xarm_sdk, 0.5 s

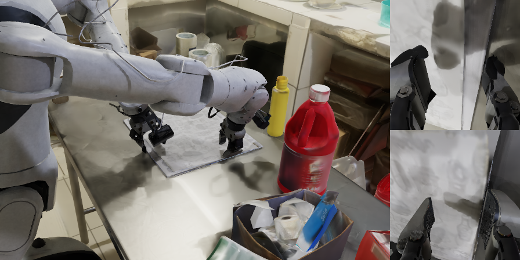R 540 -144 23, 1 31 -95, -4 -95 -31, 49. L 355 -4 22, 31 -1 -95, -95 3 -31, 51. Camera -80 -952 703, 45 73 -52, 85 -52 2
right.set_servo_cartesian([539.7, -144.2, 23.4, -161.7, 0.0, -2.2])
right.set_gripper_position(348)
left.set_servo_cartesian([354.7, -3.7, 22.5, -161.8, 0.0, -91.7])
left.set_gripper_position(361)

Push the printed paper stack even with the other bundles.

right.set_servo_cartesian([528.6, -162.7, 88.9, -161.8, 0.0, -2.3])
right.set_gripper_position(352)
left.set_servo_cartesian([333.7, 7.8, 89.3, -161.8, 0.1, -91.8])
left.set_gripper_position(355)
